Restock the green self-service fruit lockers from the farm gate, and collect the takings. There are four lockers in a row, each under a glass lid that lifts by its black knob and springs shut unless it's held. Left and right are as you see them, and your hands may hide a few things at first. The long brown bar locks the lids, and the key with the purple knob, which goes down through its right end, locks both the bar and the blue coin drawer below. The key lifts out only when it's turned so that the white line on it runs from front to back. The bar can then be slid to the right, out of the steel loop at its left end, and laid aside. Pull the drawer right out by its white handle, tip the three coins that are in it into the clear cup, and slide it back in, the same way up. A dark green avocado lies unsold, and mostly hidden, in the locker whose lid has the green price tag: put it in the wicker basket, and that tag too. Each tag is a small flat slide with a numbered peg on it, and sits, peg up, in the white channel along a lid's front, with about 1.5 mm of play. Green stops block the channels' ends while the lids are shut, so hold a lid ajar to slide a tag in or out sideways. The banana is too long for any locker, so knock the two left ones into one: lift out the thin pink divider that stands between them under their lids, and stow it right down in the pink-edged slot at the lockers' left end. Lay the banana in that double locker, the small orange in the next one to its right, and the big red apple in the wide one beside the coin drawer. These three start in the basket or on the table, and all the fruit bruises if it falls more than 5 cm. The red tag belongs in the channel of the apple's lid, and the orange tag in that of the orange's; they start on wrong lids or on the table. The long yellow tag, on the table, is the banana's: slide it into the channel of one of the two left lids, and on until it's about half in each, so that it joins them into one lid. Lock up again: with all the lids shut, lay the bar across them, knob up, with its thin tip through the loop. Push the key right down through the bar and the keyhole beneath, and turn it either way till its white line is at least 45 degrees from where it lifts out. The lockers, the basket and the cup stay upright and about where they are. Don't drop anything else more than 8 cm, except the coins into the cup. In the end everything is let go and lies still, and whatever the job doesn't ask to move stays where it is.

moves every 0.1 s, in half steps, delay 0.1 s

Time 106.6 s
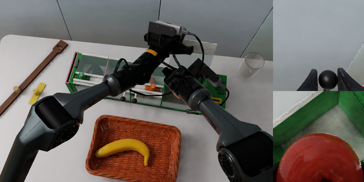C566 R540714349520591536568514428076 L536680385560525575579468448018

R508530519502510502490
R504522520504504502490
R504518518
R506516515
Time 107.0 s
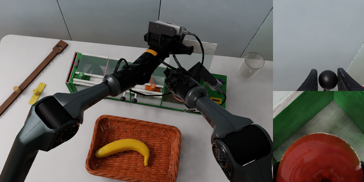C566 R540720350521591535564514425076 L536680385560525575579468448018

R506514513
R505510509
R507510509
R509510511
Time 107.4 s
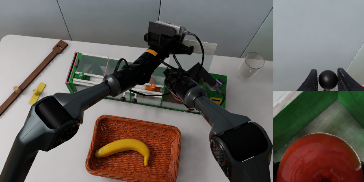C566 R540722352520591535564515425076 L536680385560525575579468448018

R509512511
R507508509
R505500509
R505496507
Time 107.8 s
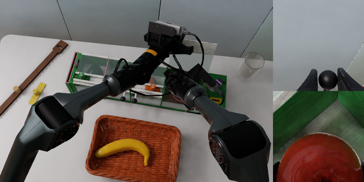C566 R540724352521591535564514425076 L536680385560525575579468448018

R505494507
R505494507
R505494507
R505496505
R503496506
R500496504
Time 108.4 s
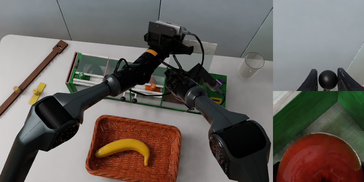C566 R541724353521591536565514425076 L536680385560525575579468448018

hold
hold
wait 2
R498498502502500500514
R498498500500500500510
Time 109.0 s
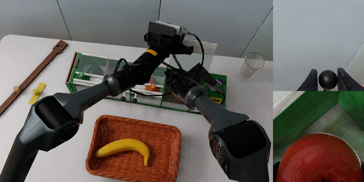C566 R541724353521591536564515425077 L536680385560525575579468448018

R500498500500500500506
hold
hold
hold
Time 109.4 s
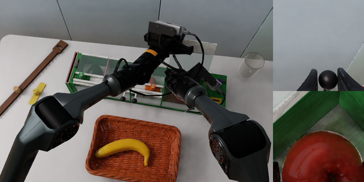C566 R541724353521591536564515425085 L536680385560525575579468448018

R497492494
R493482489
R492454485498498502500
R491430479
R491444479
R499450476491490509460
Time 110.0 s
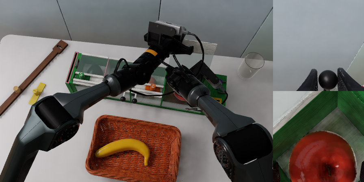C566 R541715352520591537564517425085 L536680385560525575579468448018

R507454471488484518460
R516458462487476530467 L499496490
R527470457486472536487 L498492480498500500500
R531478452495470539500 L494486452494500501500
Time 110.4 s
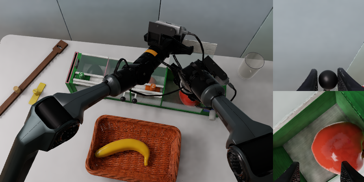C566 R543708347504595532568521430040 L536680384560525575579468448018

R525480455503468542500 L490482429490500501500
R513484470506478530500 L493486440492500501500
R511482477513482525500 L492492436492500501500
R515480474519484524500 L489498427490500501500
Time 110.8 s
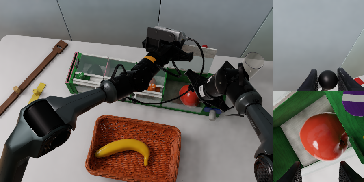C566 R547705341482593532571535439040 L534677375560529574579466449018

R515482474519486522500 L490500431490500501500
R521478475524490519500 L491508425490500501500
R523476473528492517500 L488516419490500501500
R520478478526492513500 L490516429490500501500
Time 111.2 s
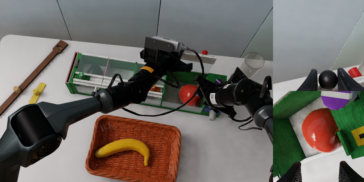C566 R550702337470587539570548447040 L533677365560532573580465451018

R523478477531496508500 L490526429490500501500
R527476475535498504500 L491536425488500501500
R524480479530500500500 L492534434490500501500
R526480479532500494500 L492544434490502501500
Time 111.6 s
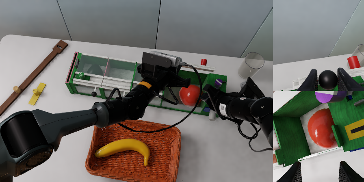C566 R554699333464578552569560458040 L531680355559536572580464452018

R529478474533502488500 L492554432488502501500
R527484477529502489500 L493550440488502501500
R526494479520502482500 L493562442486502502500
R524502479513500474500 L493572442486502502500
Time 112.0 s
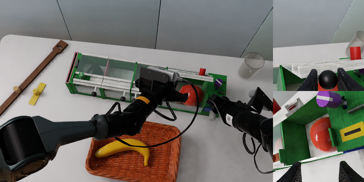C566 R557695329468570564571562468040 L529686346559539571580462454018

R518506482509500475500 L494566450486502502500
R512514486504498469500 L495578454486500502500
R509522487500494464500 L497588458486500502500
R507522489498494468500 L498580464486500502500
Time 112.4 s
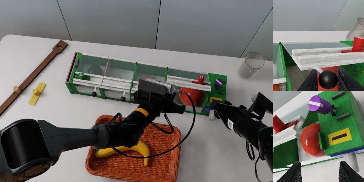C566 R561697327479571567581551472040 L528695339559542569581461456018

R511526489502494464500 L498592470484502502500
R511530491507494459500 L499600478484502502500
R509522493506496469500 L499576488488500501500
R511522495511494473500 L500552498494500501500
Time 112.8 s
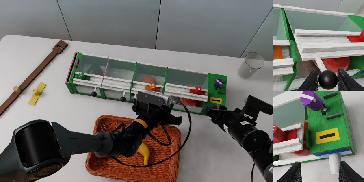C566 R563700326491572569591534475040 L527710334558550565581458459018

R513526494509496475500 L500532502
R505526493512492480500 L500520504
R503532494515490490500 L500510504
R499534494518486498500 L500502504
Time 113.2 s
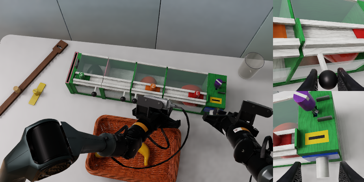C566 R565703325498569572595525479040 L527713333558550564581458460018

R495538493516486512500
R495536493513486525500 L500500504
R493536491509490539500 L500500504
R488534487504490548500 L500502504
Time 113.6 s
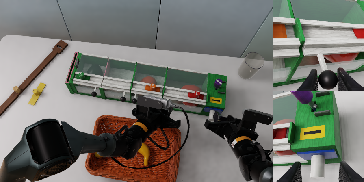C566 R567709324488562578593534487040 L527713333558550564581458460018

R486532488498492553500 L500500504
R486528486492492555500
R485526492492492551500
R484522500492492549500
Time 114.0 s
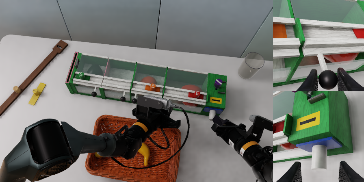C566 R566714322469558575580559488040 L527713333558550564581458460018

R479522513494494535500 L500500504
R478520521497496523500
R480518522499498512500
R482514520501498508500
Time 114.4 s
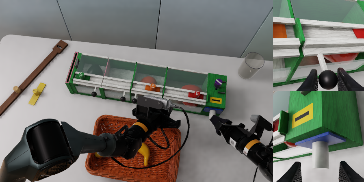C566 R563717325459555573571569487040 L527713333558550564581458460018

R486510516501500506500 L500500504
R488508514 L500502504
R488508516 L500500504
R488508516 L500500504
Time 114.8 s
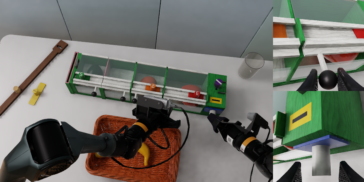C566 R562719326458555573569571486040 L527713333558550564581458460018

R488510516
R488508514 L500500504
R489506509
R493502507
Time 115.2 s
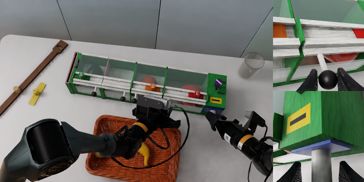C566 R561720328458555573569571486040 L527713333558550564581458460018

R495500505 L500500504
R494500503
R494502503
R494502503
R496500502
hold
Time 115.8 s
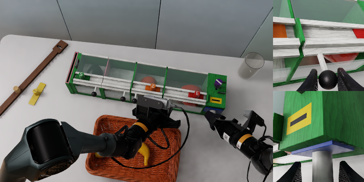C566 R561721329458554573569571487040 L527713333558550564581458460018

hold
L500500504
L500500504
R500500500500500500469 L500500504
R500500500500500500469
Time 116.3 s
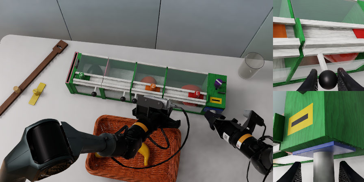C566 R560720329458554573569571487027 L527713333558550564581458460018

R500500500500500500483
R496498500502498502490 L500500504
R496498500502498502490
R498498500502500500490
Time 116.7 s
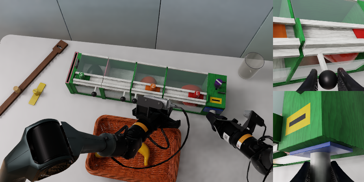C566 R561721329458554573569571487020 L527713333558550564581458460018

R497498488
R493500479
R490500451
R489500427
